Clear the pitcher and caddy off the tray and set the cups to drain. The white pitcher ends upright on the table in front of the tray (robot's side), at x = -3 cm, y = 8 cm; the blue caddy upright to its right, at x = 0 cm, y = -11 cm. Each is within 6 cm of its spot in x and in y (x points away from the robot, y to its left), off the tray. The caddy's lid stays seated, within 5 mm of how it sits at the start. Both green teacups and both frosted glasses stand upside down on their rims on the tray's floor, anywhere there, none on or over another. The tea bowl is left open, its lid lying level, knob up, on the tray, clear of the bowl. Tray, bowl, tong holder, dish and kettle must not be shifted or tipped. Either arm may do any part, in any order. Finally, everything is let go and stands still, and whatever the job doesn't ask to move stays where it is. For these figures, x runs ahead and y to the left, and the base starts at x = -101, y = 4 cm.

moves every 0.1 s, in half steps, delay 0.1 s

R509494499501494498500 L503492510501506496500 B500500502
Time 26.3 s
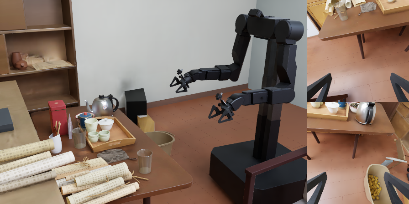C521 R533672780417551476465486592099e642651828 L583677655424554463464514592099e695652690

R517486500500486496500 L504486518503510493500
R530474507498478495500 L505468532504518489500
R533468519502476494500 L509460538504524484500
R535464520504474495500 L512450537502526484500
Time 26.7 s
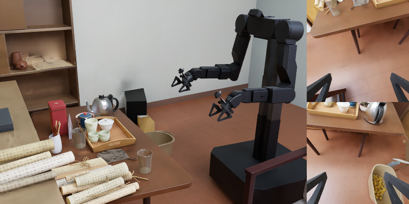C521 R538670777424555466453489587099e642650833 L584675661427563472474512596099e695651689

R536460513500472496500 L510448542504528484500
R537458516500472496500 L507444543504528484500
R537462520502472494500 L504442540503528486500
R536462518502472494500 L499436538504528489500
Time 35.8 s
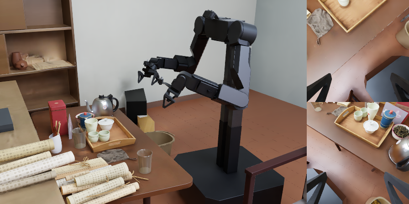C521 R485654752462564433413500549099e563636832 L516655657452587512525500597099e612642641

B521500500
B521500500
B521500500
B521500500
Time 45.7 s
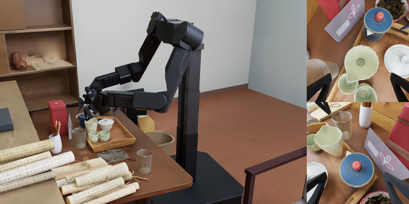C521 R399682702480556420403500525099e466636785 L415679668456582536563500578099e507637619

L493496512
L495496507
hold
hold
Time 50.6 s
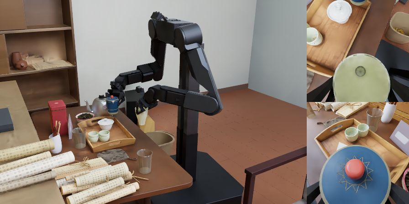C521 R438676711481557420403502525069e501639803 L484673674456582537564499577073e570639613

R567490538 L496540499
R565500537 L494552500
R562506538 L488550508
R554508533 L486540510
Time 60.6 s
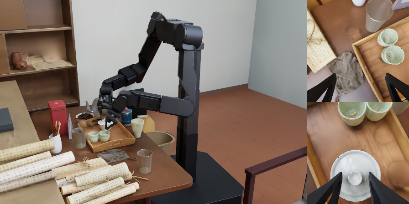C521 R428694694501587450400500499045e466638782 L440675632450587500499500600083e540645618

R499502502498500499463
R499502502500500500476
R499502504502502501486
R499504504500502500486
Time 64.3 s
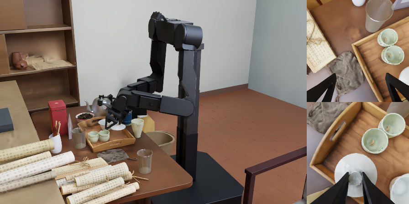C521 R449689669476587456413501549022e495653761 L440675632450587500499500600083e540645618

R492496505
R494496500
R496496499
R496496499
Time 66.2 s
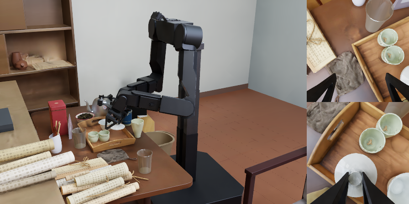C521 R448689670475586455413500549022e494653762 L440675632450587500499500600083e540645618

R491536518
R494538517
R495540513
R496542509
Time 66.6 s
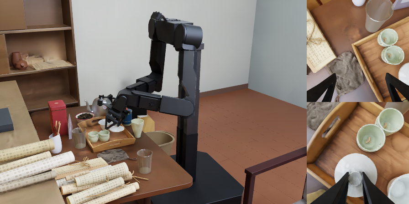C521 R446694671475586455412500548022e494653763 L440675632450587500499500600083e540645618

R498546510
R498544510
R501542509
R500538506 Le498494489
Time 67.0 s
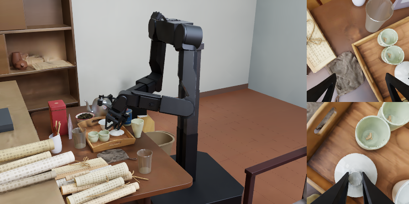C521 R446700672475586454413501549022e494653763 L440675632450587500499500600083e540645618

R500534504 Le498494489
R501524503504500500518
R504516501504500500518 L498498499
R505508498501500498516
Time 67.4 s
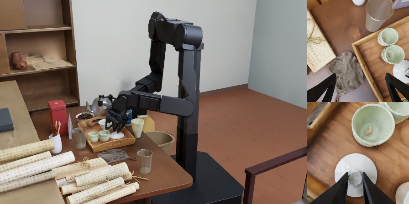C521 R446704673475586456413500549030e493653763 L440675632451587500499500600083e540644616

R505506498
R505494504
R505482508503502497500
R503462514
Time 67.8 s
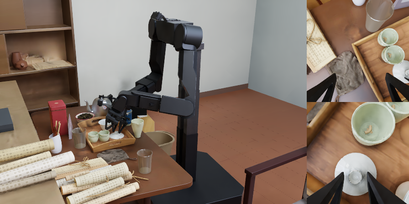C521 R446704673476587457413500549039e493653764 L440675632450587500499500600083e540644616

R503450516
R500452517487498501500
R503462514478494502500
R508470520473490503508 Le498494489
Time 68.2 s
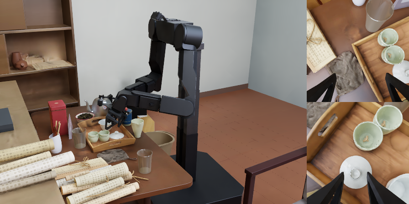C521 R445694673476584451412502547039e493652767 L440675632450587500499500600083e540644616

R506470517469488503508 Le496494488
R499468519470488506510
R500466517468488505506 L501498496
R500466517468488505508 L496498511
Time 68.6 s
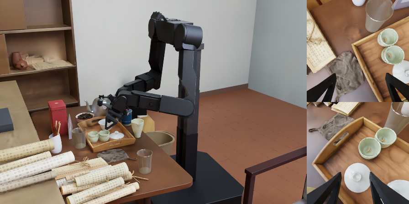C521 R445685673479568430407508536049e492650776 L440675632450587500500500600083e540644615

R500468523471488504505 L491498524
R498470529471488502508 L480498554
R494470534471490504506 L471498579
R494488528484496503500 L475498572506504502500
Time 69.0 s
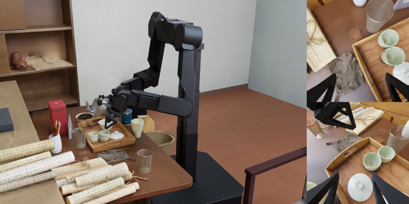C521 R445675674485547413403512523058e489647783 L438675635450587498498502600083e538644617

R494494528489498500505 L478504564
R498486523483494500505 L477508562
R493486531483494500500 L471510579
R486484537480494501505 L471520589
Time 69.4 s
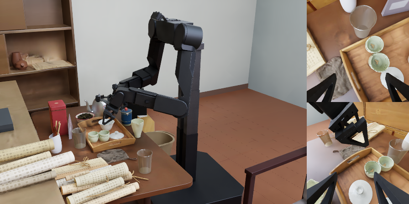C521 R445670677490534406402512515063e488645788 L434674646449586498499501600083e532647624

R484474537475492503505 L474534580
R482484532484494503500 L483534556
R477476534484494503506 L494550534
R480458535473490505505 L496564511
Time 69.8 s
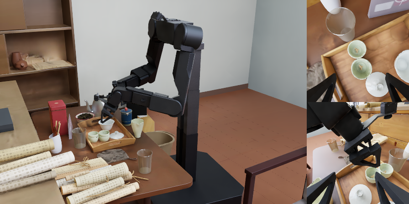C521 R445664682497518402401512506069e485642793 L429678658448586500500500600083e527649632

R478460537470490506508 L504574506498498493500
R475468533473492505505 L509566510501500492500
R481476523471490504508 L510542519502502494500
R482480519470490506505 L512526519502500494500
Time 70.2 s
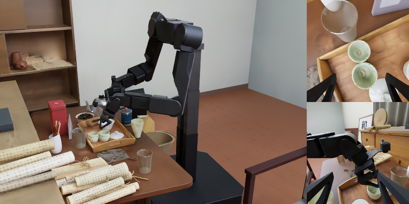C521 R444654687506492400401509493077e480639795 L428687657448585498499502600083e527649633

R481486510471492504508 L509518521504500495500
R491488501471490504506 L509516521504500495500
R497496486478490500506 L510516519
R504500472484492498500 L508516518
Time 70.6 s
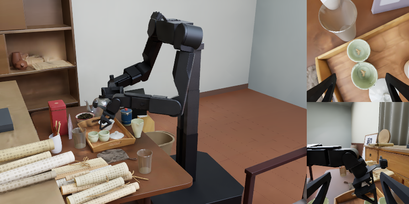C521 R441649690514472405401501485085e475638793 L428687657448586498499501600083e527649633

R507502475490494498500 L509514516
R508506479 L505508508
R506508483
R508506479
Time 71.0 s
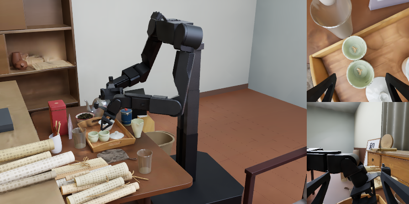C521 R441648687517466408402499482087e473639789 L429689659450587499499500600083e527650635

R509504476
R507504477
R504504482
R504504489
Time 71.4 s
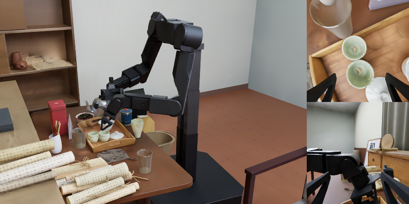C521 R442648684518466408402500481087e473640787 L429689659450587499499500600083e527650635

R503506493
R503504493
R503504493
R503504493
R504504495
R503502497
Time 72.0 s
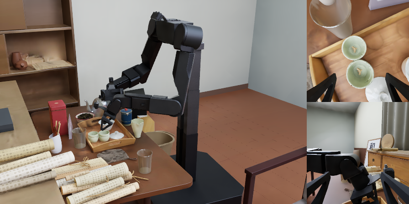C521 R442649683518466408402500481087e473640786 L429689659450587499499500600083e527650635

hold
hold
L503514499
L504526500
L508542501
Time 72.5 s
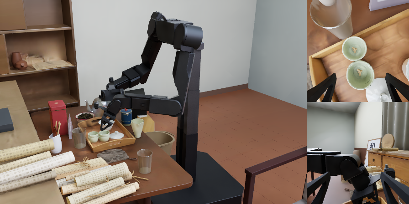C521 R443649683518466408402500481087e473640786 L429690659449586499499501600083e527650635

L510550502
L507550503
L506550500
L504540501
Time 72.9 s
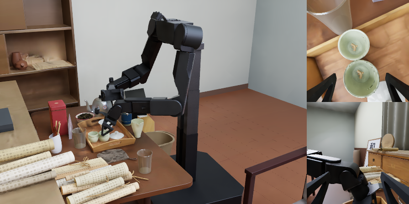C521 R443649683518466408402500481087e473640786 L429699659449586499498501600083e528650636

L504532500
L502518501
L502508501
L499502502500502500466
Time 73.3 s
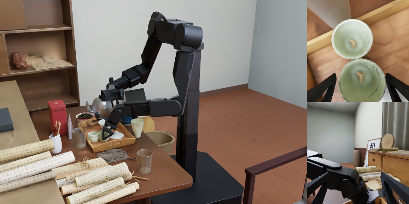C521 R443649683518466408402500481087e473640786 L430704659450587498498501600083e527650637

L499500502502502501466
L497500501502500501479
L499502497500500500487
L507490486498498499487
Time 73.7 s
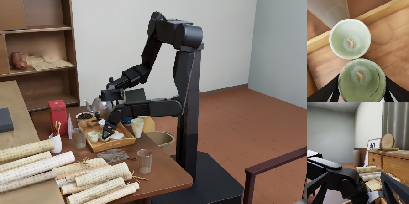C521 R443649683518466408402500481087e473640786 L430704659450587499499500600063e528650637

L516478474496498500487
L518452475
L514430475494500504490
L498422478504498508490
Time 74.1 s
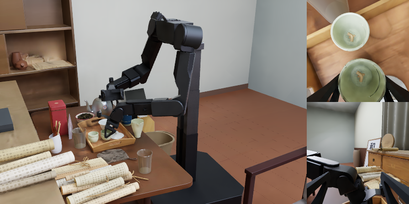C521 R443649683518466408402500481087e473640786 L434701659453588499499500600063e530651636

L490426488514498509490
L493442489524496509490
L496450483531494509490
L499456485533494508490
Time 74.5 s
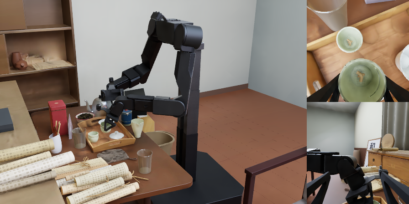C521 R443649683518466408402500481087e473640786 L433690661451586512498486599063e532651634

L499454491535494509490
L500452496535494509490
L501452498536494507490
L503452497536494507490
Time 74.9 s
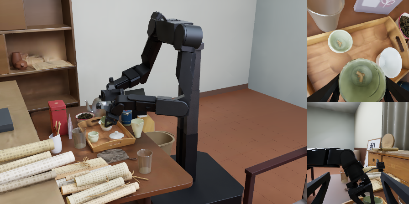C521 R443649683518466408402500481087e473640786 L434684663448578534496459591063e536651634

L504450495535494509490
L506450496533494508490
L507450498533494508490
L507446505535494509490
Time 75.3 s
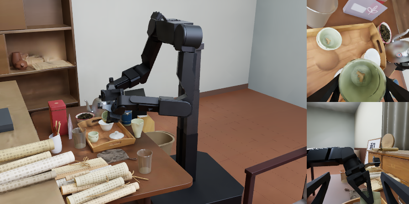C521 R443649683518466408402500481087e473640786 L436677665445566552495436577063e540652636

L508444507538494508490e521510536
L509442510538494508490e520510537
L510442508537492510490
L512446507535494509490
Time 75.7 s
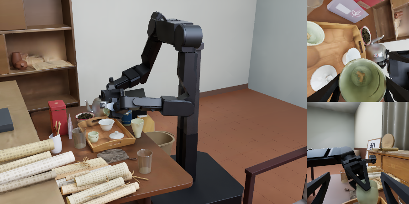C521 R443649683518466408402500481087e473640786 L438668668442548566495417556063e544653641

L513450505536494507490
L510450508536494507490
L510450508536494507490
L512452507536494507490
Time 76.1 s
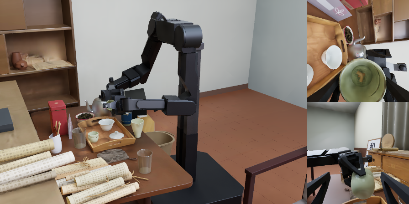C521 R443649683518466408402500481087e473640786 L441660671440527575496405531063e547654647

L513454505536492507490e523500513
L513456505534492506490e523500507
L516464504526498505490
L510472502515500506490
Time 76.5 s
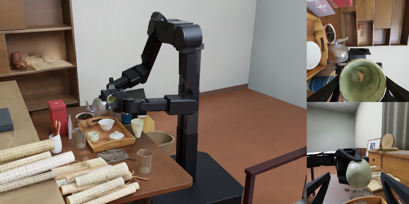C521 R443649683518466408402500481087e473640786 L443652674436504577498400504063e550655652

L503484497
L498484493
L498486493
L498486493
L500486494
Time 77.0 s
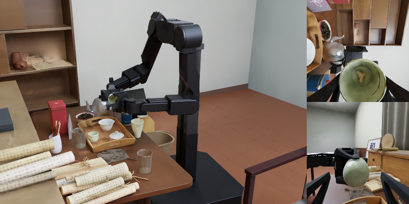C521 R443649683518466408402500481087e473640786 L444652674436501577498400500063e551655652

L500488496
L499492497
hold
hold
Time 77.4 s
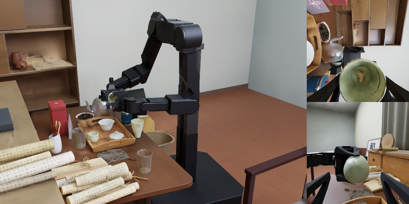C521 R443649683518466408402500481087e473640785 L444650674436501577499400500063e551655652

hold
R500502487
R503504475
R507506464
R507506458 Le505498481
R504502461 Le505498476
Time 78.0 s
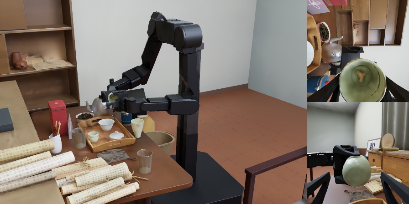C521 R444650678517465408402501482087e474642782 L443650673435500576500400499063e552655652

R503500463 L505504504
R502500471 L504508495
R501502475 L501504496
R499502485
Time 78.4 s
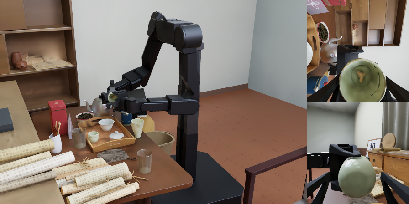C521 R445650672517465408402501481087e473644778 L444649674436500576500400499063e552654651

R498502493
R497502497502500501461 Le503498480
R497502497502500501461 Le503498480
R497500497499500502474
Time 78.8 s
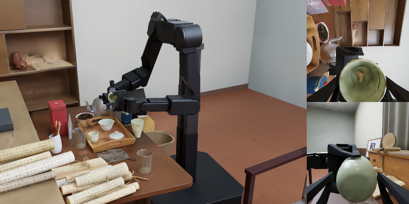C521 R445650670517466408402501482068e473644776 L444650674436500577500400499063e552654649

R499500497499500502488
R499500497502500501488 L496498499500498500523
R499500497502500501488 L497498501500498500523
L497498501502500501517
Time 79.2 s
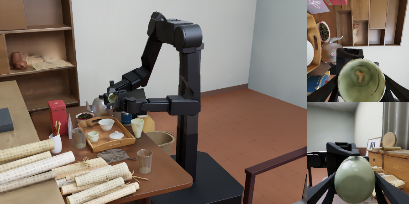C521 R445650670517467407402501482061e473644776 L444650673436500577499400500074e553654648

R498496499
hold
hold
hold
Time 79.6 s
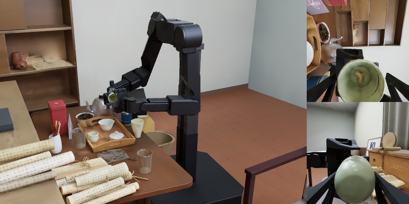C521 R445650670517466407402500481061e473644776 L444650673436500577500400500083e552654647

R500502523 L501502479498500499500
R498504546 L503502458494500500500
R495508554 L502504443488498498500
R495512554507502498490 L500504436484496496500
R499514532520500503490 L498506448474496495500
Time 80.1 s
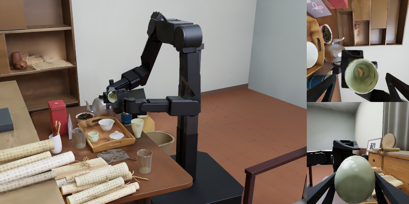C521 R444650675518466408402500481061e472642780 L444650668436503577499400504083e552653643

R501514515531498507490 L496508454462496492500
R497506507534498513490 L496506454460498492500
R495506502533498515490 L497508452462498492500
R498510493531496514490 L497516445465498491500
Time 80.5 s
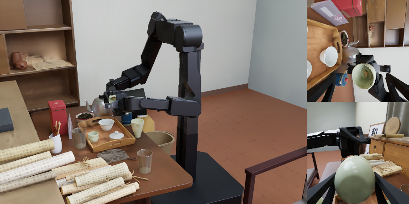C521 R445655675521490403402500479061e472641783 L443653658435526572492404527083e551651634

R500516483532496512490 L498522444466498487500
R505524476533496510490 L492524435464498489500
R512534468533494510490 L489522434463500490500
R514536463531494509490 L489526434462498488500
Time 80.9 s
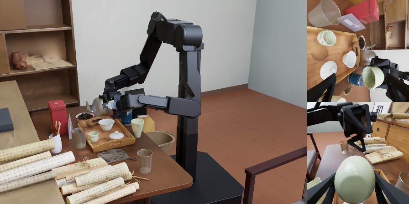C521 R444662673522518404403498477061e469640782 L442657647437547562484414549083e549648624

R512532457529496509490 L492530437463498486500
R511532466531496507490 L494530442463498486500
R511530472531496507490 L493530440461498485500
R507532469529496509490 L491528439463498486495
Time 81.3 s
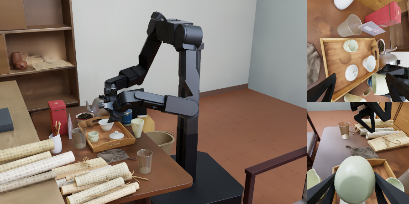C521 R446670666523543412404497473061e466640775 L440662635441567545477432570083e545643614

R510534463529496507490 L492528437463498486495
R511540464533496508490 L493530438461498485500
R511536464533496508490 L493530438461498485500
R509534469533496508490 L493528438463496486500
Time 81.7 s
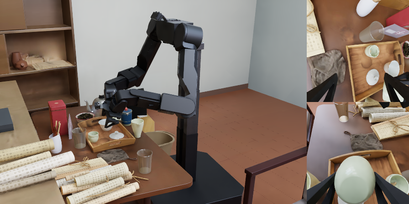C521 R447678661521564426404497471061e463641766 L437667624446581524472456585078e540639607

R507532471533496508490 L494530436463496486500
R507528477534496506490 L496530437461498483500
R507524477534496506490 L494530436461496483500
R504522482533496508490 L495526445466496487500
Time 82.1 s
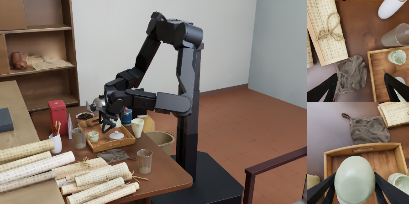C521 R448685656517582446405498468061e460640755 L435671612453588500467483593078e534635603

R506520485535496509490 L497524452473498488500
R504518489528496506490 L503520469484498492500
R502518488518496503490 L504510478493498495500
R497530497510498502490 L507506488
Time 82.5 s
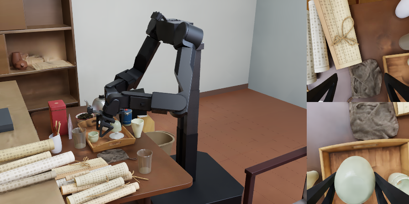C521 R448689654513593465406500465061e458639746 L434674606458590486466498594078e530632601

R496536500 L507504488
R496536505 L506504489
R497528501 L506504489
R499514497 L504504491
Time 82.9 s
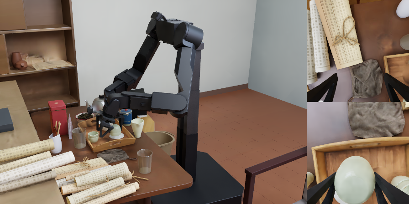C521 R447695654513594468406501465061e457638743 L434674606458590486466499594078e530632601

R501510496 L504504495
R501512496
R499516497
R498516499
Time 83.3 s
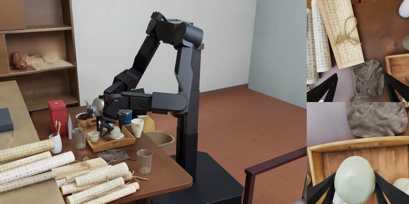C521 R447697653513594468407501464061e457637742 L434674605459590485466500594078e530632600

R498514499
R500510500
R501504498
R501500496
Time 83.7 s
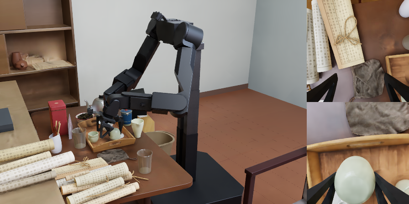C521 R447699654513594468407501464061e457637741 L434674605459590485466500594078e530632600

R501498496
hold
hold
hold
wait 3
